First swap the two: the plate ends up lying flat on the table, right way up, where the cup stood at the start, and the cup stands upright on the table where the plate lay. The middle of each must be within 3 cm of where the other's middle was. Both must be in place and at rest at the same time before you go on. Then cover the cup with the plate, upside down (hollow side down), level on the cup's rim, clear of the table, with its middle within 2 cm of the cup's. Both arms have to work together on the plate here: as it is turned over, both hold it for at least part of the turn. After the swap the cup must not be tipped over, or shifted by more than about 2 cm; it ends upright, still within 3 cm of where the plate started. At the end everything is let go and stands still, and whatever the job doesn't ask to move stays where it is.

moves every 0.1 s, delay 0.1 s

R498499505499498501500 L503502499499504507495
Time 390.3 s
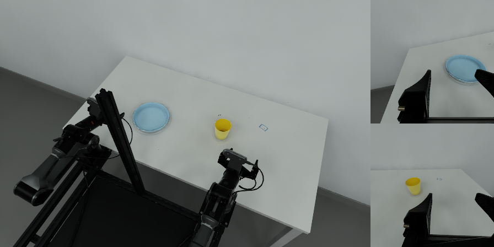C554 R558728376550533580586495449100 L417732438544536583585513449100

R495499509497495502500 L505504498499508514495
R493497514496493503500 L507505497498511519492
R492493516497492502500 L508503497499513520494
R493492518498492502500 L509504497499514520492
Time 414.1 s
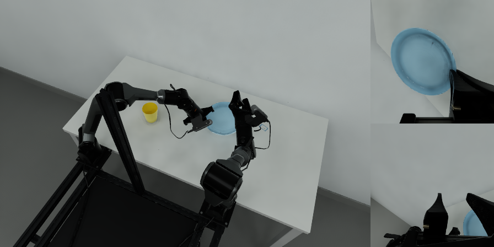C554 R553690421502484599564576511059 L524744429549586513416550480003

L502460516504496487498
L500457516504496486498
L499451518504495484498
L500460515504496487498
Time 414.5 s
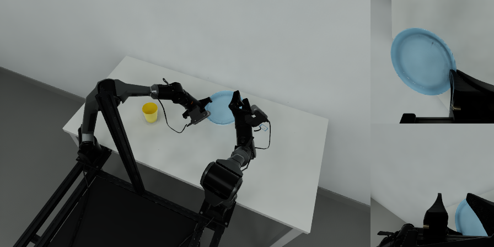C554 R553690421502484599564576511059 L523734433558579518423561480003

L499459514504496486498
R499500500 L496457514504495486498
R498500500 L495450516504495484498
L497458513503496487498
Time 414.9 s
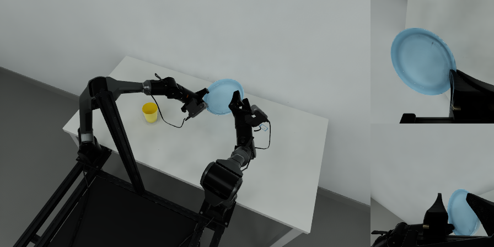C554 R553689420502484599564576511059 L522723437567571523432570479003

R492501502500497500500 L495457513504496486498
R484501503500495500500 L493456512504496485498
R479501504500493500500 L491453513505496484498
R482501504500494500500 L493458511504496487498
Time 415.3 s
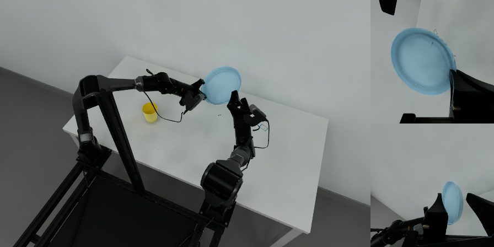C554 R550689421499484599564576513059 L520712441574562528442579480003

R481501503500494500500 L495466508503497489498
R479501502500493500500 L496474506502498492498
R479501502500493500500 L497479505502498493498
R481501502500494500500 L497480504502499494498
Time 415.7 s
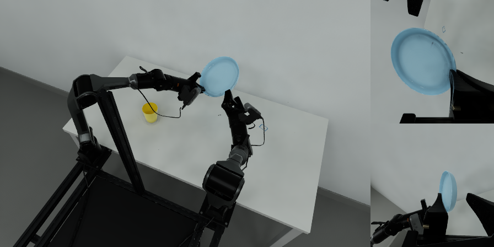C554 R544689422492484598563576517059 L518705443578555532449584480003

R483501501500494500500 L498480504502499494498
R486501501500495500500 L498481504502499494498
R488501501500496500500 L498481503502499494498
R487501501500496500500 L499482502501499494498
